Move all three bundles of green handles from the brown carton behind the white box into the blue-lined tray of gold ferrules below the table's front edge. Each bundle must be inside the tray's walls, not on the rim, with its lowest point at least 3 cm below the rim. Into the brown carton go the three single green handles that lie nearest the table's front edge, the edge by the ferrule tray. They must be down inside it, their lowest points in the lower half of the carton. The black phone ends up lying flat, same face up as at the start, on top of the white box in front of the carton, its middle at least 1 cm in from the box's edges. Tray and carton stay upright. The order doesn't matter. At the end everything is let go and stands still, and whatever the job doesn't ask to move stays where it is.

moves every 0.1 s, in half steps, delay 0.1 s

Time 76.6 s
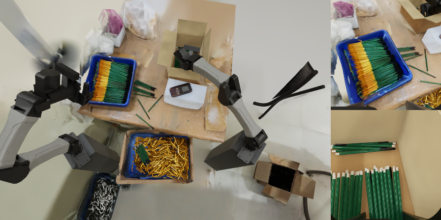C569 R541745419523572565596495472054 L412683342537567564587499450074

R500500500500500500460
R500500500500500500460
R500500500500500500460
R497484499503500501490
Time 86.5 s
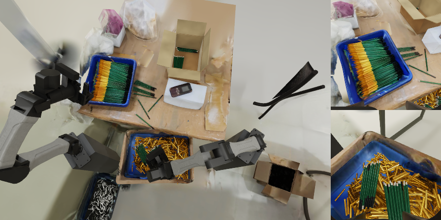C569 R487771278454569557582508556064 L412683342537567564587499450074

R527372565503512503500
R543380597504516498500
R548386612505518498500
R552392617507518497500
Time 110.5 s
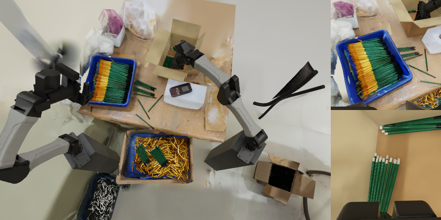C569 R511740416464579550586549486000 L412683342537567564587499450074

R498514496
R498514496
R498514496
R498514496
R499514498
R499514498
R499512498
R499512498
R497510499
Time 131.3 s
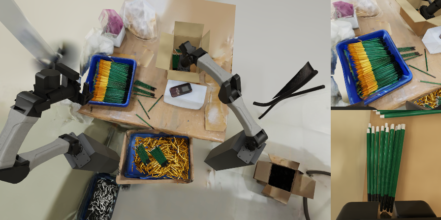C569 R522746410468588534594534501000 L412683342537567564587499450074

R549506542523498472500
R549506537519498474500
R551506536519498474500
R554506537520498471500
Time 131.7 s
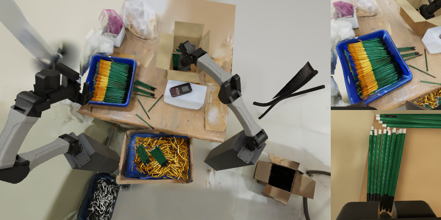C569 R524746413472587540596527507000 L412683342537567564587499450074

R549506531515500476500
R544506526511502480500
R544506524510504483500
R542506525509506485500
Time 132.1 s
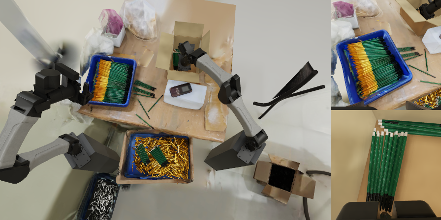C569 R525746413474587543597523511000 L412683342537567564587499450074

R544506524507506486500
R544506524507508486500
R544506524507508486500
R544506524507508486500
R544506524507508486500
R544506524507508486500
R544506524507508486500
R544506524507508486500
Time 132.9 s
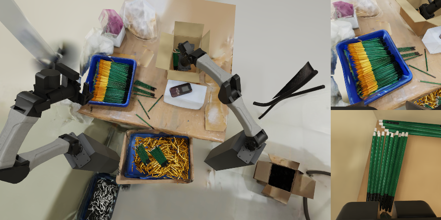C569 R525746414474586543597523512000 L412683342537567564587499450074

R544506524507508486500
R500500500500500500500
hold
hold
hold
hold
R501500502
R500500500
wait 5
R499480503503500503500
R496464506506500504500
R496448506509500505500
R495432509510500509500
R494434507510500509500
R494434507510500507500
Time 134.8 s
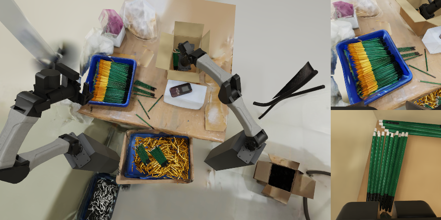C569 R525746414474586543597523512000 L412683342537567564587499450074

R494434507510500507500
R493434510510500509500
R492434508510500509500
R492434508510500509500
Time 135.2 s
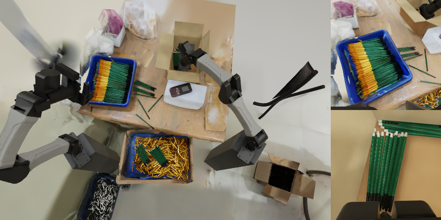C569 R525746414475586544597523512000 L412683342537567564587499450074

R492436508509500509500
R489440505509498509500
R489450505506498508500
R490466502503498507500
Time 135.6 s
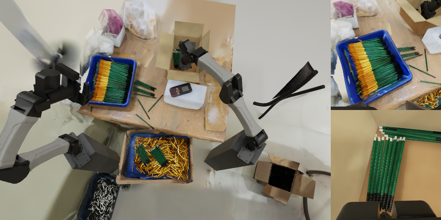C569 R526740415474584547596523512000 L412683342537567564587499450074

R489486500
R489500496
R489502496
R491504495
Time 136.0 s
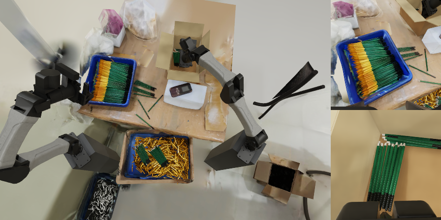C569 R526738415473584548596524512000 L412683342537567564587499450074

R491504495
R491504495
R494506496
R494508496
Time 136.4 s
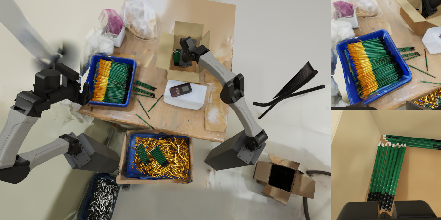C569 R525736416472583548596525513000 L412683342537567564587499450074

R495512494
R497516493
R498516495
R497514497499502498519
R496512500503504497519
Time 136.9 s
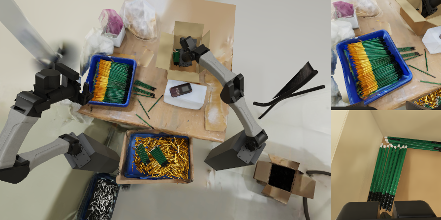C569 R525736416471583548596526513003 L412683342537567564587499450074

R495512502506506493535
R500512511510512489517
R502512519516516486529
R505516526519520485516
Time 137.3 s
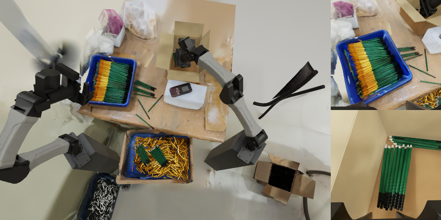C569 R522735415472582550596525513048 L412683342537567564587499450074

R506524528521522484509
R513530534522522481500
R523542531519522478500
R526550528514522478500
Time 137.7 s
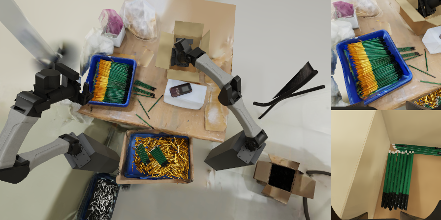C569 R519732417476576561597522510056 L412683342537567564587499450074

R523558523511520480500
R522564519509518481500
R519564518507516482500
R519568513503514483500
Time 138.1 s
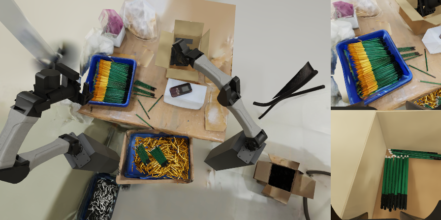C569 R519732420482572567598518506056 L412683342537567564587499450074

R517566510500510485500
R517564508499510487500
R517562508499508487500
R518560505499508487500
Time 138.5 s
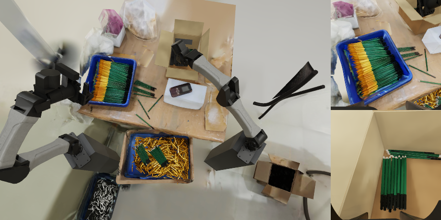C569 R520733420485572568598517505056 L412683342537567564587499450074

R518560505499508487500
R518562505497506488500
R518560501494506487500
R517552499493504490500
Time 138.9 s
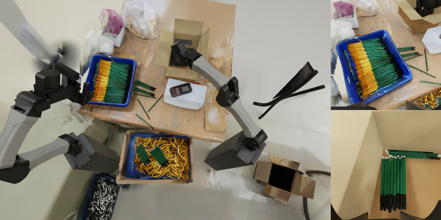C569 R520735421487571569599515503055 L412683342537567564587499450074

R513526501498502495500
R506484504
R503478501
R504478500
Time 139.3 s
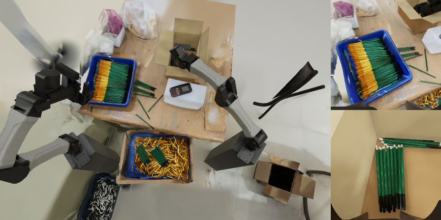C569 R521743421491573567599511502055 L412683342537567564587499450074

R503478501
R503480501
R503480501
R503480501
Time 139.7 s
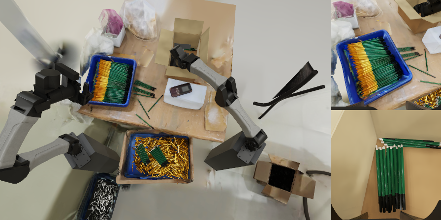C569 R521743420491573567599511502055 L412683342537567564587499450074

R501480502
R499480503
R497480503
R495480502
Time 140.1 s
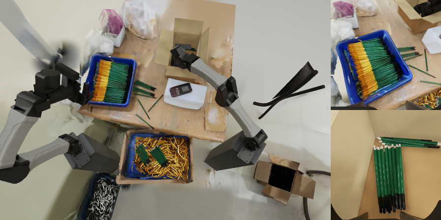C569 R522744420492574567599510502055 L412683342537567564587499450074

R493480503
R493480503
R493484503
R493486503
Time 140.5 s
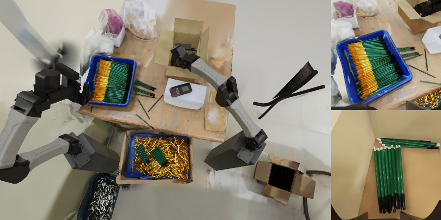C569 R522743420491574567599510502055 L412683342537567564587499450074

R495488502
R495490502
R495490502
R495492502
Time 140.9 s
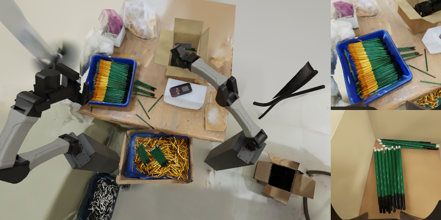C569 R522742420491573567599511502055 L412683342537567564587499450074

R495496502
R495496502
R496498502
R497504499
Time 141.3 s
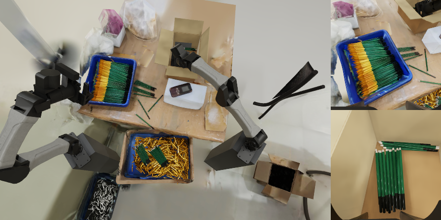C569 R522740421490573568599512502055 L412683342537567564587499450074

R499508498
R499508498
R505510498497502497500
R509512496496502495500
R515520495495502494500
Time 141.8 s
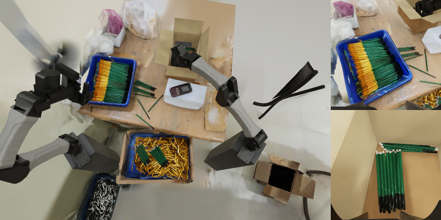C569 R522737421490572569599512502055 L412683342537567564587499450074

R520538491491504491500
R528544490488504488500
R532544488488504488500
R524540489489504490500
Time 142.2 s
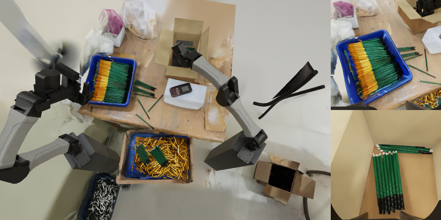C569 R526738422494573568600509499056 L412683342537567564587499450074

R517544484489502490500
R505542476488498492509
R498546475488496492509
R497546473488496492511
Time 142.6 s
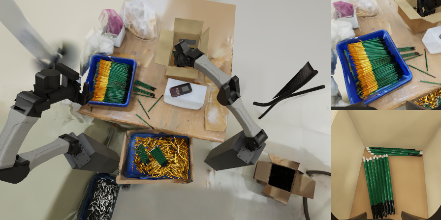C569 R529738423497574567600507497066 L412683342537567564587499450074

R496544476489496494507
R494544476489496496500
R494544476489496496500
R494544476489496494500
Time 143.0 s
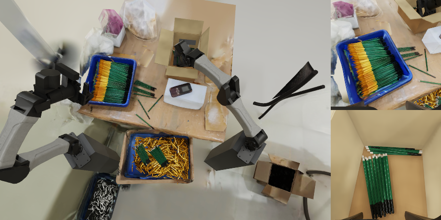C569 R529738423497574567600507497073 L412683342537567564587499450074

R495542474489496494500
R492538477489496496500
R492536482492496497500
R493532485493498499500
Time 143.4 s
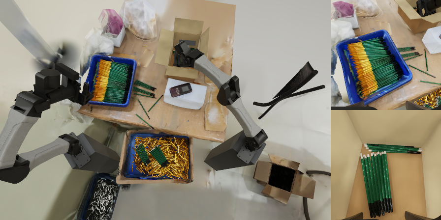C569 R530739422498575566600505497073 L412683342537567564587499450074

R494530487493498499500
R492514492
R493512494
R494512496
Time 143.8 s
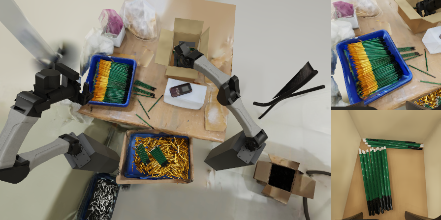C569 R530741420498577564600505498073 L412683342537567564587499450074

R497510497
R500510500
R501504502
hold
